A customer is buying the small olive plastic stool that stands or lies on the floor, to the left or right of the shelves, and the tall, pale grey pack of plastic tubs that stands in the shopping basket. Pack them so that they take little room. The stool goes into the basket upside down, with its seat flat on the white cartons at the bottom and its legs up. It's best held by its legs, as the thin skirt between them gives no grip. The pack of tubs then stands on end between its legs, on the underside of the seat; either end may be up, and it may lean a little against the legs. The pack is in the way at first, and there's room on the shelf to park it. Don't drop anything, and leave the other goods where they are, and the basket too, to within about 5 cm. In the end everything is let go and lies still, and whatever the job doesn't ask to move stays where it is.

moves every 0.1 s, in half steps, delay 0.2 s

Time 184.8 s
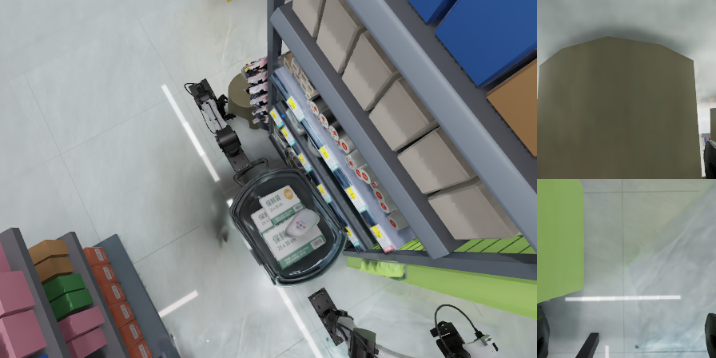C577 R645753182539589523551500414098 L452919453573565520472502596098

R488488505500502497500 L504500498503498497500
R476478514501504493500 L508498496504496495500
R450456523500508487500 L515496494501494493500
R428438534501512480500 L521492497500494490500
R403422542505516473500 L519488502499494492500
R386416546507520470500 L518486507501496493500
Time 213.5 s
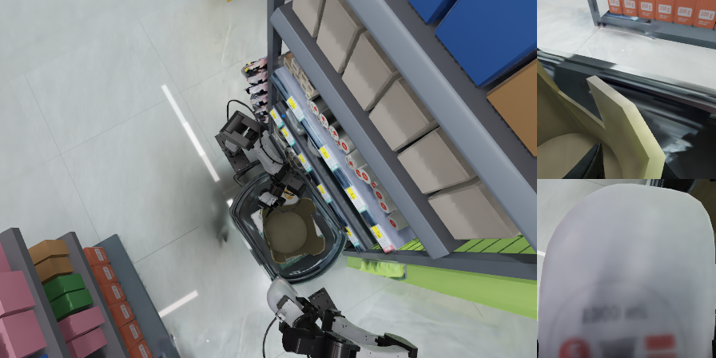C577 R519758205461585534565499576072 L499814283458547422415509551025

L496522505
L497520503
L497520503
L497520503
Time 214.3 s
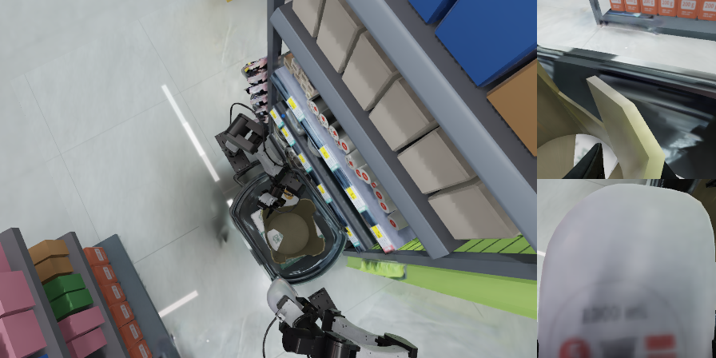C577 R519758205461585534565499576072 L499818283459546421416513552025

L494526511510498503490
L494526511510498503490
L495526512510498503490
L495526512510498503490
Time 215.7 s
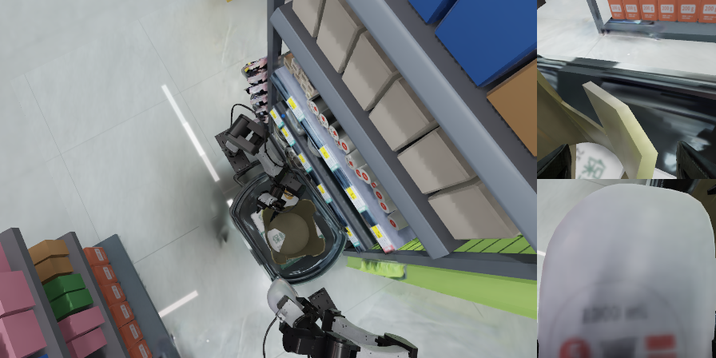C577 R520757205461585534565500576071 L499818282458543420417519553066

R527448556510512503490 L503480515506496505500
R523452573512514502490 L507466516
R518470598514518499490 L517444517
R512484614514518496490 L527432520495496491500
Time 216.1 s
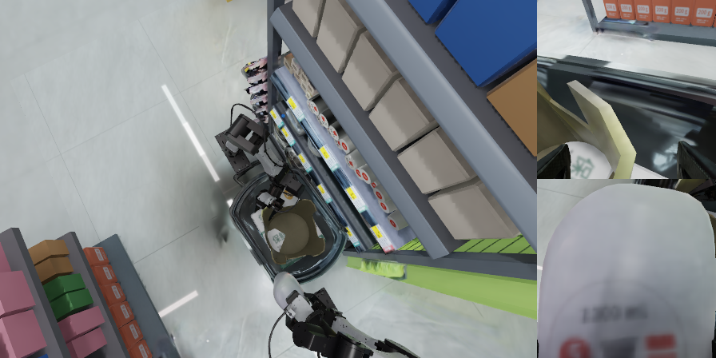C577 R525747214462582543574500567071 L496817284455544422417511555066

R507502617512514495490 L520422529490496490500
R504514615511510493490 L508418535489496488500
R501532605507506495490 L481426544485494490500
R502552595502504494490 L459434549484494492500
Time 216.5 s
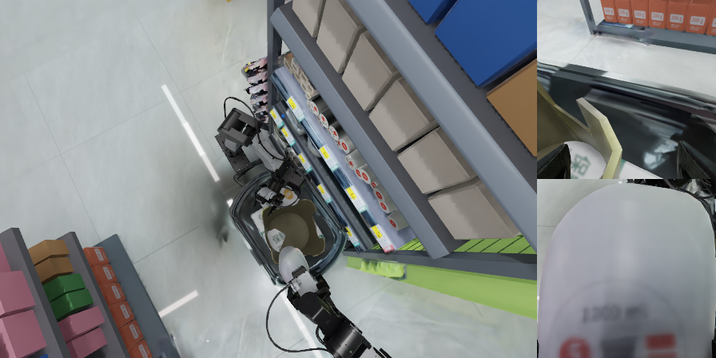C577 R526745235469578555584494555071 L496807289455543422416511554066

R502580582495502493490 L442458551486494499500
R501598574492502494490 L443476547490494502500
R503616562488502495490 L458488535493494505500
R504626552484504497490 L470494527496494505500
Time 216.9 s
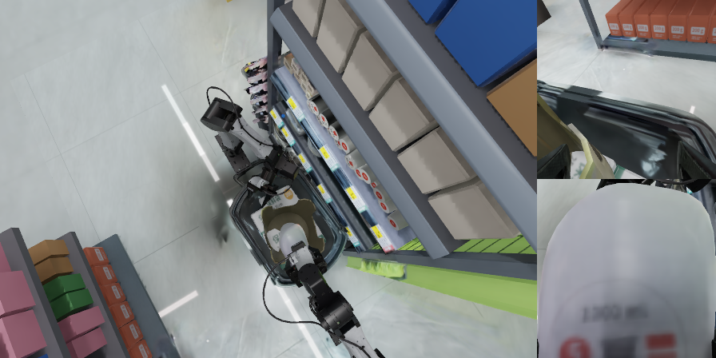C577 R527753251474575560587491549071 L488798296458538417416519551066

R504634539483502499490 L483498517499494504500
R503638531482502500490 L493500512502494504500
R505636519483500502490 L498500509502494504500
R507634514483500502490 L501502508503494505500
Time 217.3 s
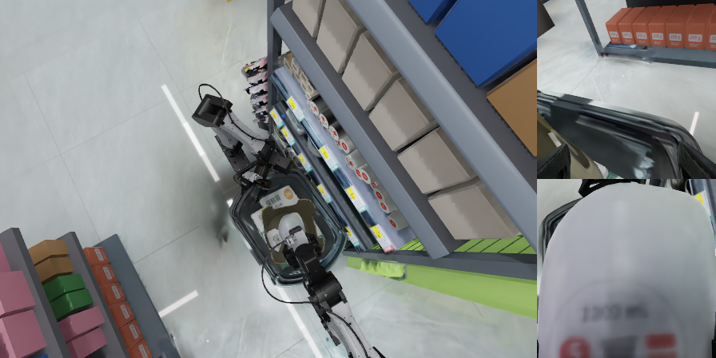C577 R527771261476578558589493545071 L484797299459535416416521550066

R508630506484496500490 L501502508503494505500
R507626501484494500490 L502502507503494505500
R507622495484492500490 L501502506503496505500
R506618492486492501490 L499502504
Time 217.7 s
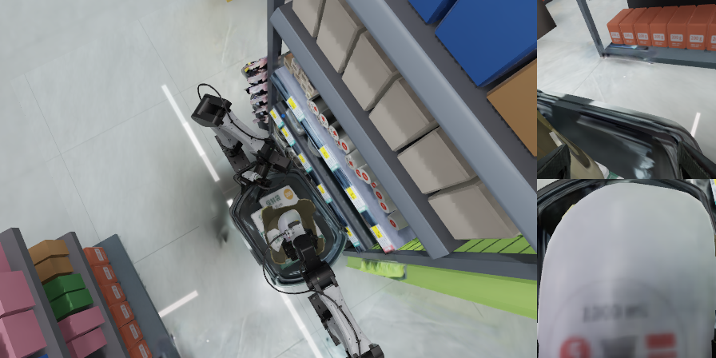C577 R527790265476580555589496545071 L484797299459535416415521549066

R506606489489490501490
R507596485489490501490
R507580485490490500490
R507570485492492501490
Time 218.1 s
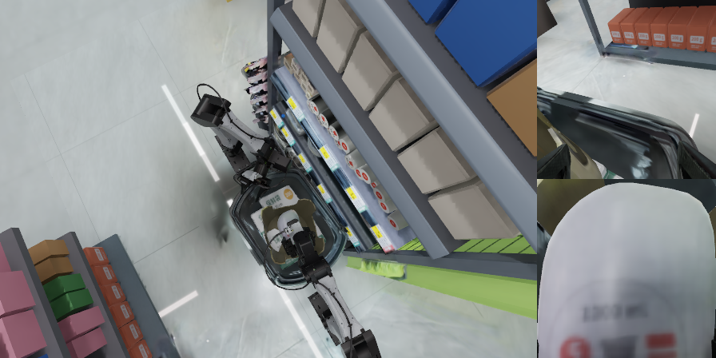C577 R527803266475581552588498547071 L484797300460535415415519549066

R507558485492494501490
R507552482492494501490
R506542484493494499490
R506536484494496501490
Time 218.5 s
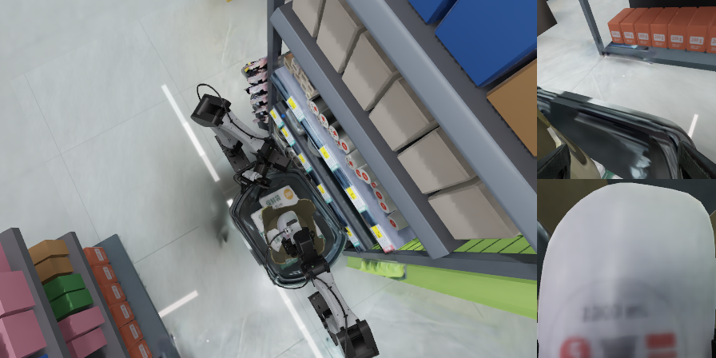C577 R527812265474582551587498549071 L484797300460535415414518548066

R507530485494496501490
R507526485494496501490
R507524485493496499490
R507524485493496502490
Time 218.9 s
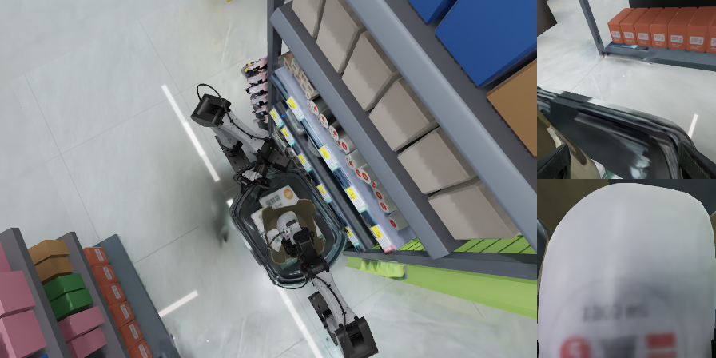C577 R527813265473582551587498549071 L484797300460535415414518548066

R507524485493498502490
R507522485493498502490
R503518487494498501490
R501510493
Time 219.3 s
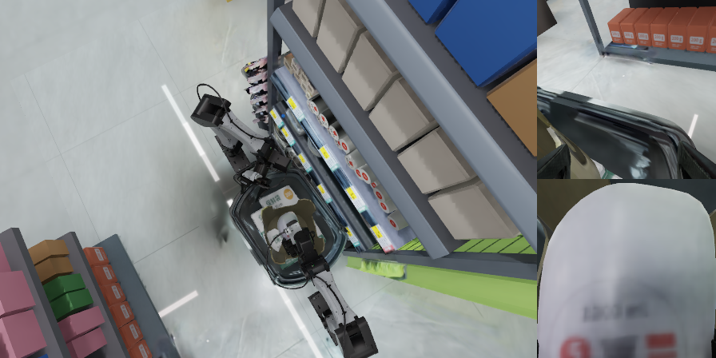C577 R528814265473582550587499550071 L484797300460535415414518548066

R501506496
R501506496
R501506496
R501506496
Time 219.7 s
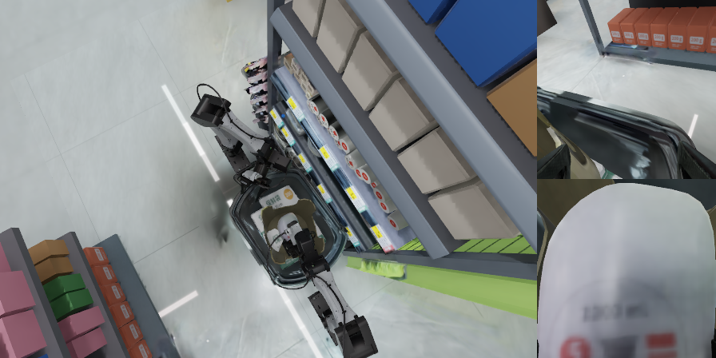C577 R528815264472583548586499550071 L484797300460535415414518548066

R501506496
R501506496
R501504496
R501504496
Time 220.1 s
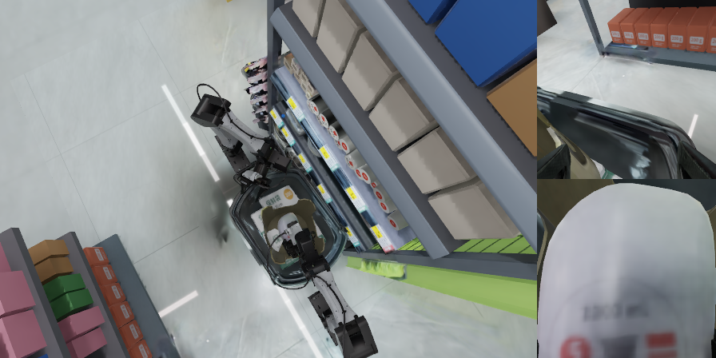C577 R528815264472583549586499550071 L484797300460535415414518548066

R501504496
R501504496
R501504496
R501504496
R501504496
R501504496
R501504496
R500504497
R500504497
R500502497498500499528
R501502496498500499528
R500502497498500499522
R497488510
R497472513
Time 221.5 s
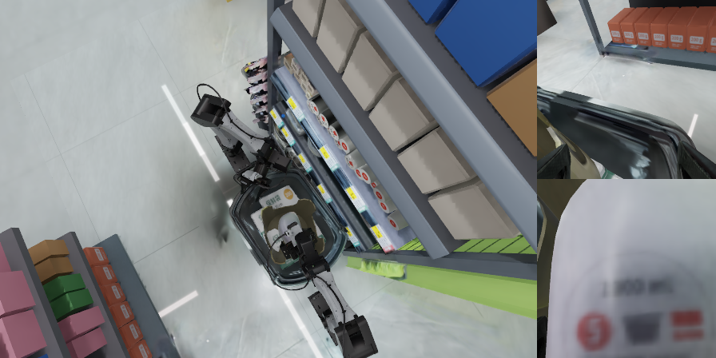C577 R529817262472584546586500551098 L484797300460535416414518548066

R497456516
R497424516509500502500
R492388525515500504500
R497356513518500507500
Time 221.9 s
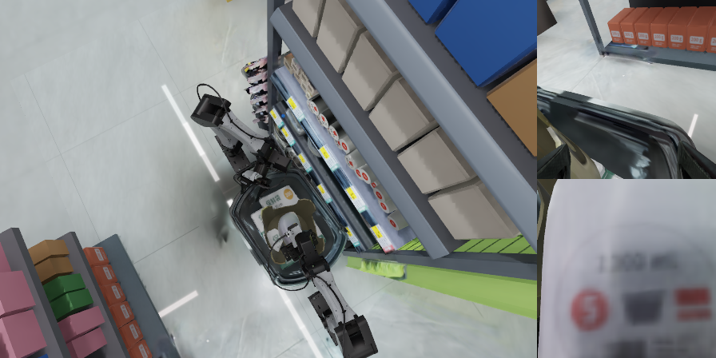C577 R530818259475588541586501551098 L484797300460535416414518548066

R503340500519500505500
R512346479519500505500
R518360468521500507500
R517392470518500507500
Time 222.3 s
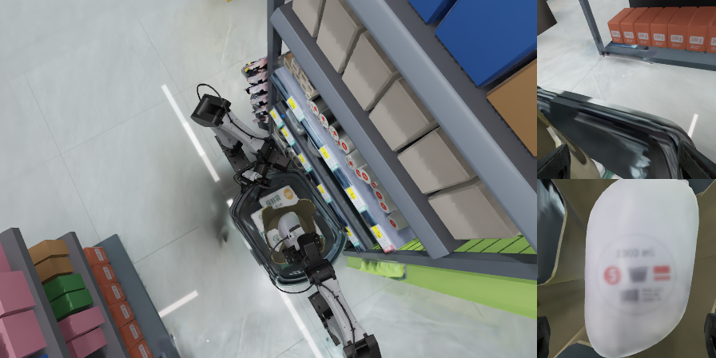C577 R531800255474587541586501551098 L484797300460535416414518548066

R515416479516500506500
R508440496513500503500
R504454508513500503500
R500460513513500503500
